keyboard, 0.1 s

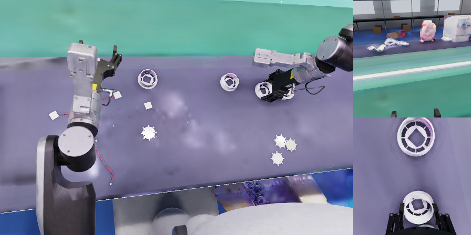R 433 685 287, -13 99 3, 21 0 98, 49. L -74 560 301, 4 27 96, 100 2 -5, 69. Camera 707, 19 95 25, 98 -20 0

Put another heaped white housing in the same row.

R> a2 r13 x14
